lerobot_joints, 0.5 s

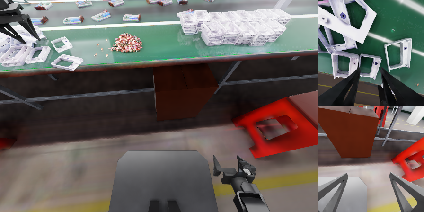R joints 55 7 -8 -116 -3 -1 3, 243 -284 -255, 86 -9 -51, -2 -99 15, 99. L joints 104 -50 -117 44 109 17 -85, 648 537 53, 0 0 -100, 43 -90 0, 48. Torso joints 200. Base. Camera 219 25 265, 50 0 -87, 0 -100 0
{"right_j1.pos": 54.6, "right_j2.pos": 6.9, "right_j3.pos": -8.2, "right_j4.pos": -115.7, "right_j5.pos": -2.9, "right_j6.pos": -0.8, "right_j7.pos": 2.5, "right_grip.pos": 99, "left_j1.pos": 104.4, "left_j2.pos": -49.6, "left_j3.pos": -117.0, "left_j4.pos": 44.4, "left_j5.pos": 109.1, "left_j6.pos": 17.4, "left_j7.pos": -85.5, "left_grip.pos": 48, "t1.pos": 200.0, "forward.pos": 0.0, "left.pos": 0.0, "turn_left.pos": 0.0}

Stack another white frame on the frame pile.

{"right_j1.pos": 54.6, "right_j2.pos": 6.9, "right_j3.pos": -8.2, "right_j4.pos": -115.7, "right_j5.pos": -2.9, "right_j6.pos": -0.8, "right_j7.pos": 2.5, "right_grip.pos": 99, "left_j1.pos": 101.0, "left_j2.pos": -40.7, "left_j3.pos": -116.1, "left_j4.pos": 38.7, "left_j5.pos": 112.2, "left_j6.pos": 31.1, "left_j7.pos": -84.5, "left_grip.pos": 50, "t1.pos": 200.0, "forward.pos": 0.0, "left.pos": 0.0, "turn_left.pos": 0.0}
